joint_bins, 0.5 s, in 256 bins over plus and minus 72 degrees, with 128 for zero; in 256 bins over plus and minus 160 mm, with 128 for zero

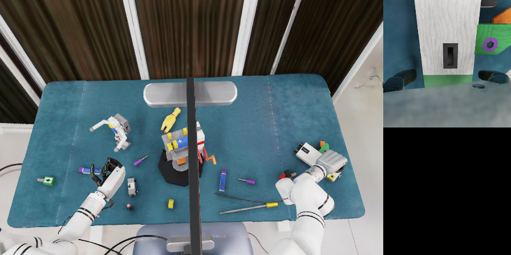R joints 47 -98 -4 -46 19 67 -46, 410 -583 33, 18 -19 -97, 66 -71 26, 87, tips -14 78 139, -24 150 149, -24 69 86, -40 74 74, -55 78 62. L joints -27 -56 -3 -124 -99 -64 -51, 391 288 257, 81 54 -24, 48 -84 -25, 49, tips -11 88 129, 3 131 152, 10 72 83, 28 75 80, 45 79 71. Camera -43 0 1238, 49 -2 -87, -6 -100 -1

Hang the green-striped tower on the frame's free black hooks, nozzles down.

127 124 128 136 128 125 126 114 129 135 123 127 121 129 128 128 128 128 128 128 128 128 128 128 128 128 128 128 128 128 131 128 128 128 128 128 128 128 128 128 128 128 128 128 128 128
